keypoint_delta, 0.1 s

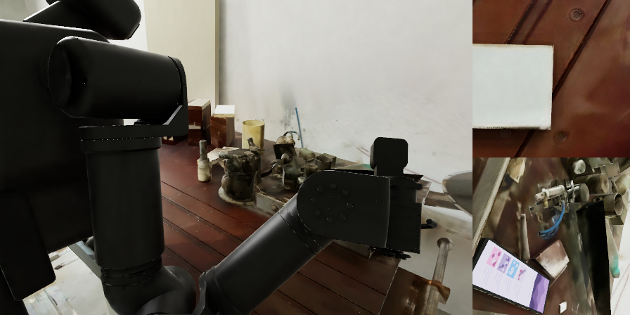R 272 357 489, 26 58 77, 95 -1 -31, 95. L -495 437 986, 3 98 20, 98 0 -18, 94. Camera 478, 0 39 92, 100 0 0

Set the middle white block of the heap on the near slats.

L501499501505499500497499502
